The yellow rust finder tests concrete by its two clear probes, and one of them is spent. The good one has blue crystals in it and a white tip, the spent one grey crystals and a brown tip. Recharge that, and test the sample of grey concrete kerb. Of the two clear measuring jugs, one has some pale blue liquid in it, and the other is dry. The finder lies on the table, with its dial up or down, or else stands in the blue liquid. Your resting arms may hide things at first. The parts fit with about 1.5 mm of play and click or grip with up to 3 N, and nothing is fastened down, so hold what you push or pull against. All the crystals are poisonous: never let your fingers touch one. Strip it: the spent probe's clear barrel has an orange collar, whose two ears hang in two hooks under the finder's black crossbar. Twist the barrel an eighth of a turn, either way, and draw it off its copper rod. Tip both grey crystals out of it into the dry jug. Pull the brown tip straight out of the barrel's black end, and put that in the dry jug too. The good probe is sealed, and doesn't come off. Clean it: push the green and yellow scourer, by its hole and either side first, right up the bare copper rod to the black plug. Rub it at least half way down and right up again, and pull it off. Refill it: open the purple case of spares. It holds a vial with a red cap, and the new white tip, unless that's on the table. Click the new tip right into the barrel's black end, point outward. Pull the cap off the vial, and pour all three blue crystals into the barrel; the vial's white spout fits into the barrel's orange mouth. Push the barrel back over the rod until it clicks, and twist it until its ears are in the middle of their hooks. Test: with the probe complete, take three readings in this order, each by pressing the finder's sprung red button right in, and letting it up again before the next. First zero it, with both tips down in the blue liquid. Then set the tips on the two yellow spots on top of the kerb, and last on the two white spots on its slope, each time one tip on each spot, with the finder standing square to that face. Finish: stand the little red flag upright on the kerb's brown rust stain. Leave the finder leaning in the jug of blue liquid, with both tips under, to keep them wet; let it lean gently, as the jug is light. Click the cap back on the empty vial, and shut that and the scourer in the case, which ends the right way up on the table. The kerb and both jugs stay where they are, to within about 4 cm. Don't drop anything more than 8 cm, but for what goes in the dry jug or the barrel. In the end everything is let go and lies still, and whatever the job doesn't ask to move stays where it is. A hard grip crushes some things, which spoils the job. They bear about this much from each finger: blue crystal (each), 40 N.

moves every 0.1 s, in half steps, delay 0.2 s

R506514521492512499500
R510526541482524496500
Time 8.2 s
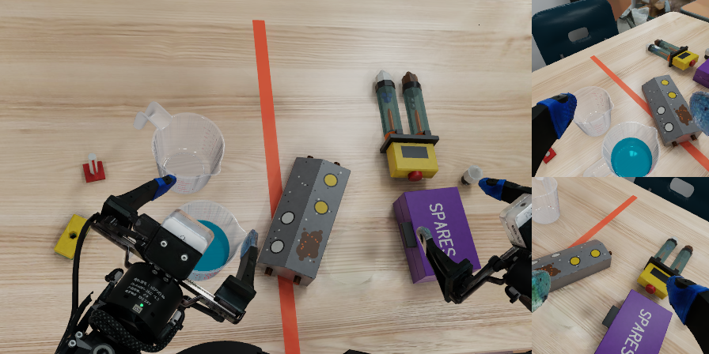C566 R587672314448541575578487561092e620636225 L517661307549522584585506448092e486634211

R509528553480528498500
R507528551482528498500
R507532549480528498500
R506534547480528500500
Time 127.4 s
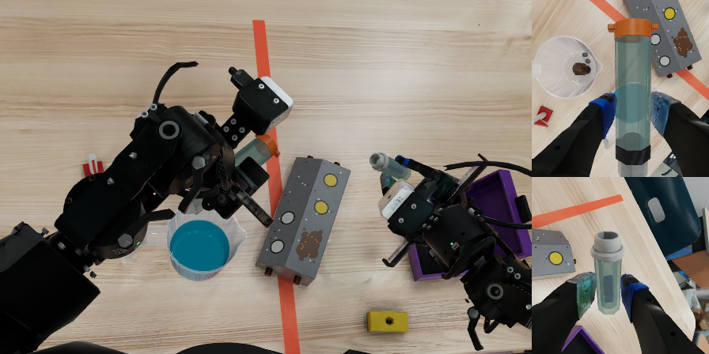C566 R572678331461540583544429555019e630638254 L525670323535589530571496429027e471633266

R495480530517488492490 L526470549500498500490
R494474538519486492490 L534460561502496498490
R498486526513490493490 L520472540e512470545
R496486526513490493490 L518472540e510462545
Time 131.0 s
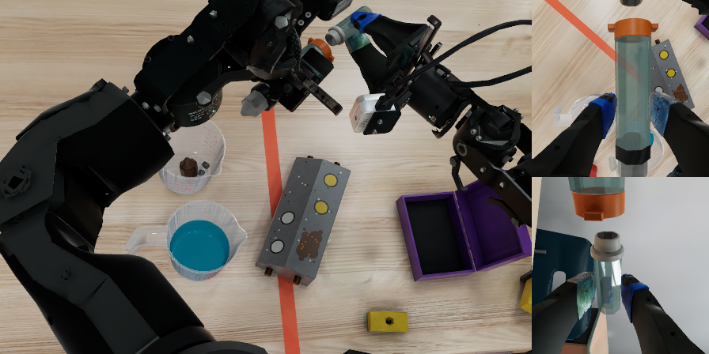C566 R554656363430509571497401510019e617639281 L536657343535589530572495431027e482621289

L513500513
L511502507
L510502505
L511502509
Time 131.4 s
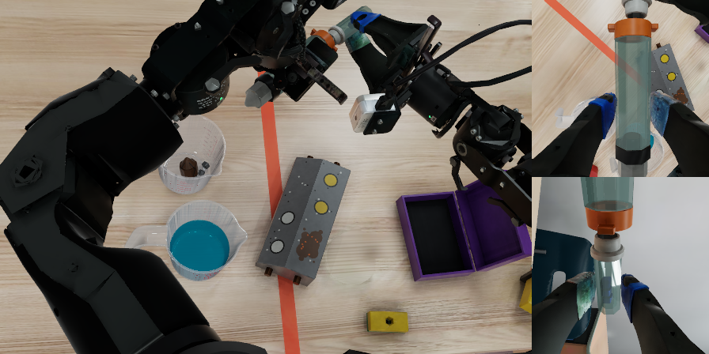C566 R554656363430509571497401510019e617639281 L537657346534589529573494432027e484620290

L510502505
L509502507
L511502509
L511502511
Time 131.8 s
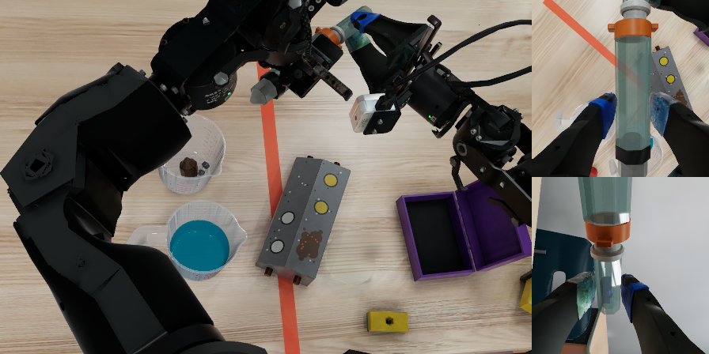C566 R554656363430509571497401510019e617639281 L538657347534589529573494432027e486620291

L507500507
L504500504
hold
hold
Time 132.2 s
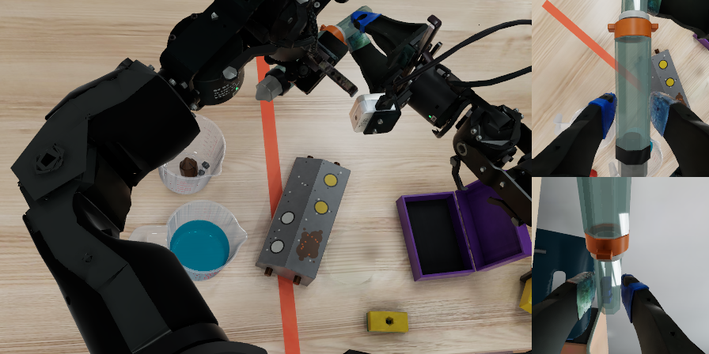C566 R554656363430509571497401510019e617639281 L539657348535589529573494431027e487620292

hold
hold
hold
hold
hold
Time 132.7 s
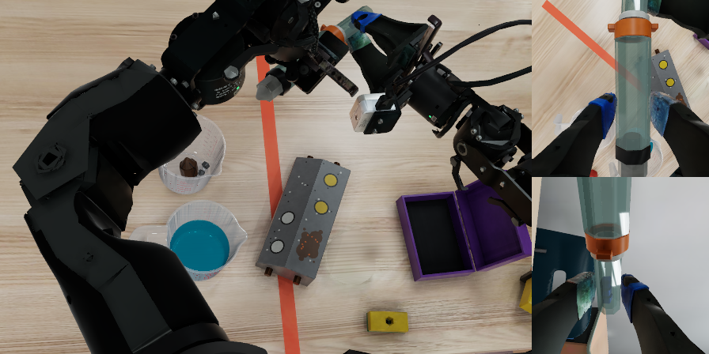C566 R554656364430509571497401510019e617639281 L540657348534589528572494431027e487620292

R504492500505494490490 L506498501507496493490
R510484501510490483490 L514498499512492483490
R508480499514488479490 L522496498514490475490
R506484497514488479490 L518500496514490477490
R506484499514488477490 L518498496516490477490
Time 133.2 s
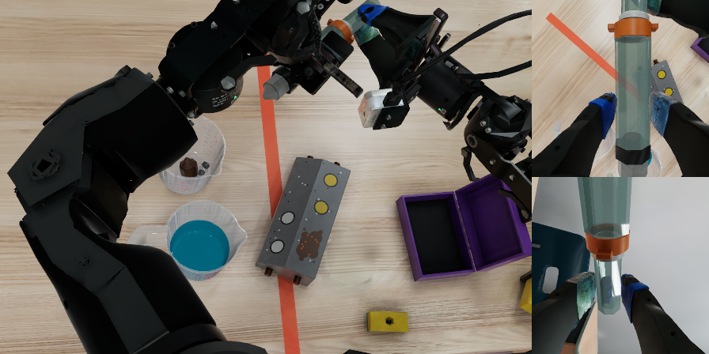C566 R557653364428511569487401502019e619636282 L543656348541584536574493433027e486623290

R508480499514488475490 L522498496518490476490
R510480497516488475490 L524498496519490474490
R510478497518488476490 L526498496519490474490
R510478497520488476490 L526496498521490474490
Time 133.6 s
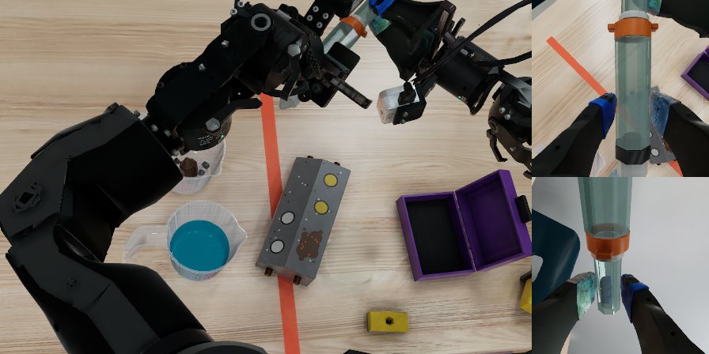C566 R559648365426515565471405490019e622632284 L547656349550571550577490437027e483628285

R510476497522488476490 L528496499523490474490
R510474497524488476490 L528496499523490474490
R511476495524488476490 L528496499523490474490
R511476495524488476490 L528496503525488474490
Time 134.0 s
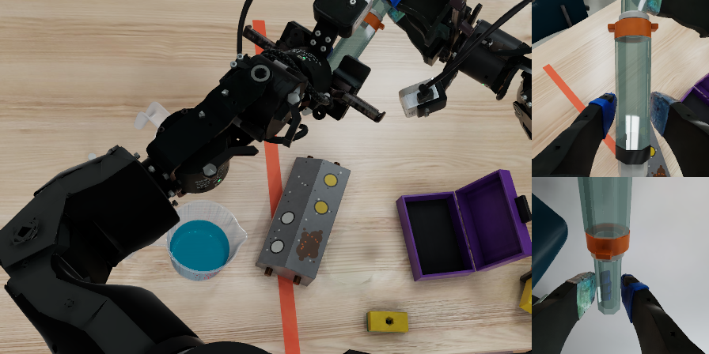C566 R561643365424518562457414472019e625628285 L552655350556552564580486441027e483635280

R511476493524488476490 L532496503524490476490
R511478493524488478490 L530496503524492478490
R513478495524490482490 L530498503522492480490
R511480495524492482490 L530498503522492480490e536534481
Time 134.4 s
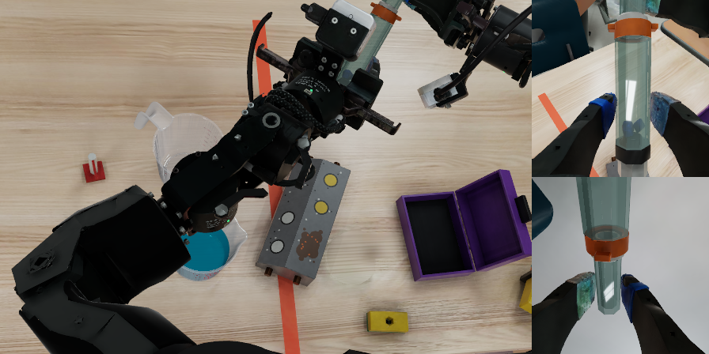C566 R564637364422519559446431451019e627624285 L558652352558527577582484444027e488642275

R511482495522494484490 L528498505520494482490e538530483
R504490496513496491490 L514500503511496489490
R504490496513496493490 L512500501509496491490
R506486497515496493490 L512498503513494491490
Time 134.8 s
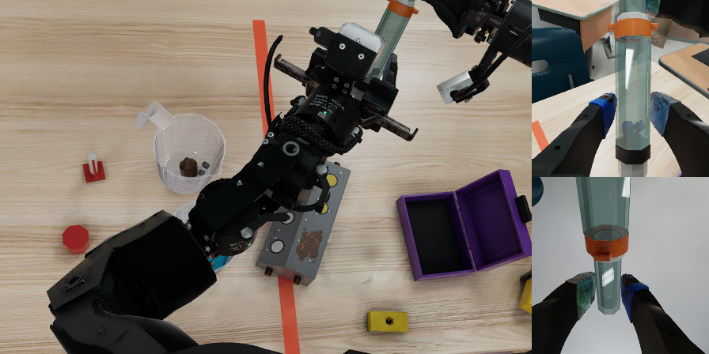C566 R566634364421519559442443441019e629622285 L562651353556511582583484446027e493646273

R506488497515494493490 L516496503513496489490
R506490497513496493490e510478501 L516498503511498491490
R508490497513496493490e512474501 L514500503511496493490
R509490495513496491490 L514500503513496493490
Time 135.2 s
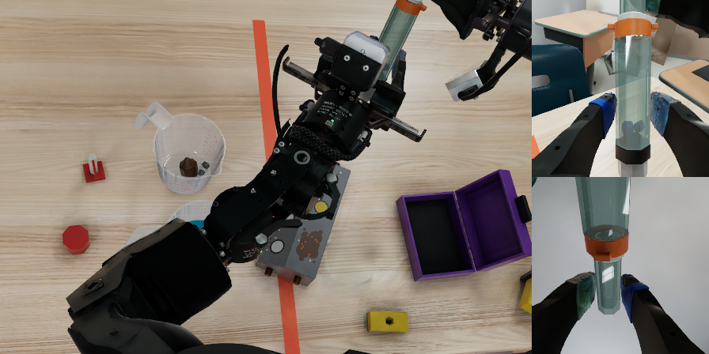C566 R566632364421517558442452435019e630620284 L564650354554501584583485447027e496648273

R504494496509498495490 L510502501507498495490
L504504498
L500504498
L500504498
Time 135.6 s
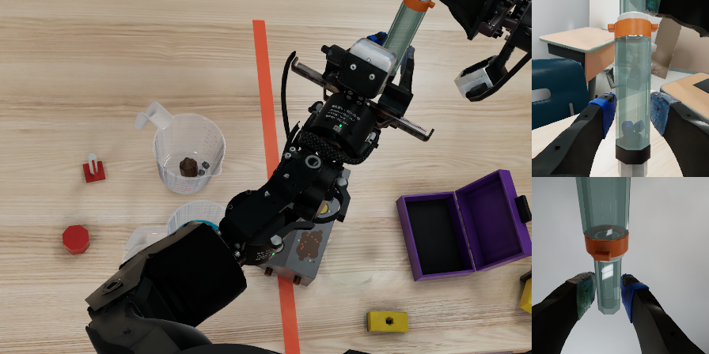C566 R568630363420517558441458431019e631618284 L566649355552494585584486447027e499649273

L500504498
L500504498
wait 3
R501484508
R505466514
R512454523498502502490
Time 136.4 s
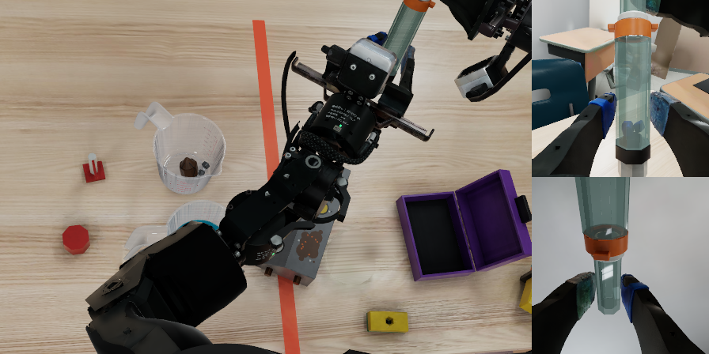C566 R568630363420518558441458431019e631617285 L566649355552494585584486447027e499649273

R516452526496506504490
R528464527485516509490
R536474523475522512490
R533490515475520510490 L480512480504504498490
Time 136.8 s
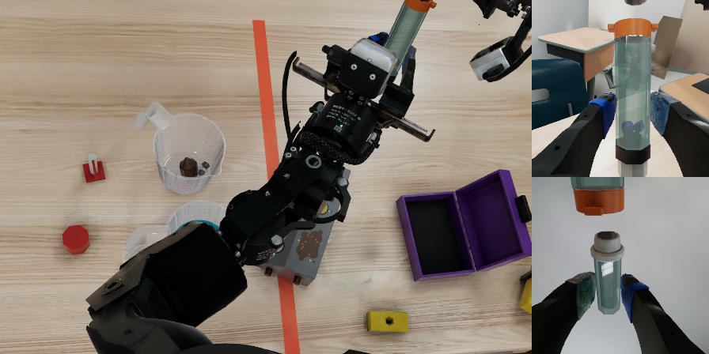C566 R569623366421519558441452435019e631615286 L566649355553494585583485447027e499649272

R529492509481518508490 L462524460508510499490
R524496504481516508490 L448536451508512499490
R516496503487512505490 L467524467506508501490
R516502501488512503490 L469522465506508501490
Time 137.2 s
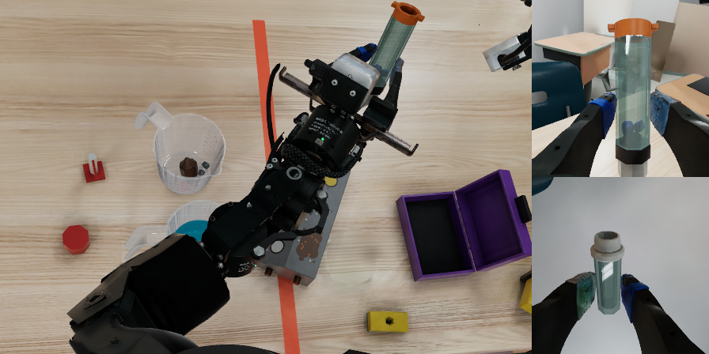C566 R574622368427525564437439452019e632614285 L559653349557489581580487442027e493649268

R518506498483516506490 L464522454510512497490
R524510496481518508490 L451534449510512499490
R516508498487512505490 L467530465504508500490
R514512495487512505490 L469530465504508502490
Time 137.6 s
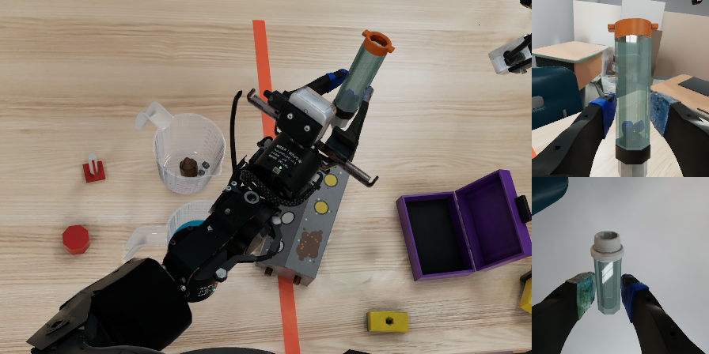C566 R577624366431529566436433463019e634613283 L553655342562481576576489436027e487648263

R517516492483516506490 L464528454508512499490
R521524488479520506490 L453538447508512501490
R515514493487514505490 L467532467502506502490
R513516491489512505490 L469528465504508500490
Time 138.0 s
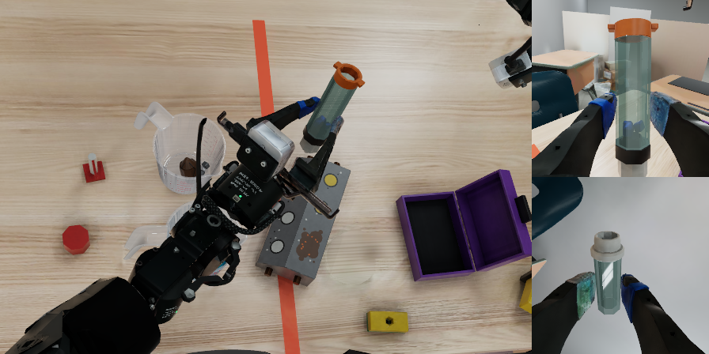C566 R579628364436534569436427477019e636613280 L545661334566477571572493431027e482646259

R517524488483516506490 L462526454508512499490
R518532482480520504490 L451542449506512501490
R513518489488514503490 L465532467502508502490
R509520485490512503490 L467530467504508502490
